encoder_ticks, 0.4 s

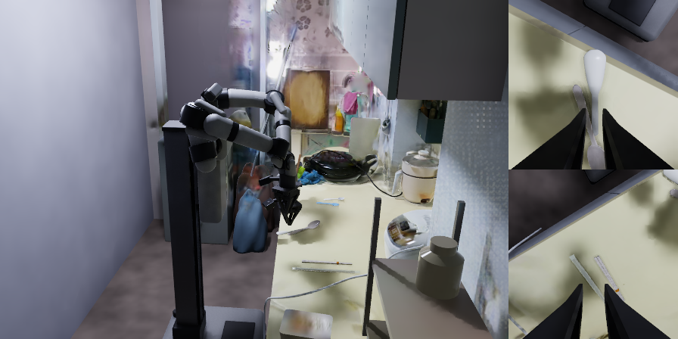R joints -108 74 -107 -101 -13 -42 -58, 347 -291 192, 0 -2 -100, 50 86 -1, 20. L joints -94 3 -107 -95 12 14 -46, 353 -96 47, 0 -1 -100, -44 90 0, 16. Torso joints 609. Base. Camera 376 -1774 882, -9 93 -34, 100 10 0
823,2896,829,896,1902,1566,1386,20,982,2083,836,963,2188,2206,1523,16,609,0,0,2048

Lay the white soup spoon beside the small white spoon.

825,2896,832,897,1902,1561,1386,21,998,2077,833,978,2185,2207,1529,15,609,0,0,2048
